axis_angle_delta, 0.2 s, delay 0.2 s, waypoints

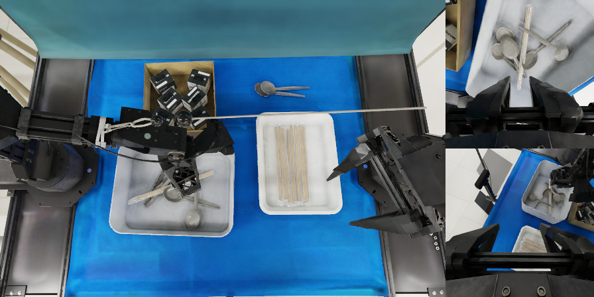R -114 -186 373, -27 68 -69, 93 38 1, 70. L -26 124 147, -6 16 -99, -89 -46 -2, 30. Camera -157 6 832, 26 1 -96, 0 -100 -1

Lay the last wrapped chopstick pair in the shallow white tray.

right position: 0.1 0.0 -0.1; rotation: -0.68 -0.71 0.18 0.6
left position: -4.0 8.7 -3.9; rotation: 0.45 0.38 -0.81 7.8; gripper: 3.1
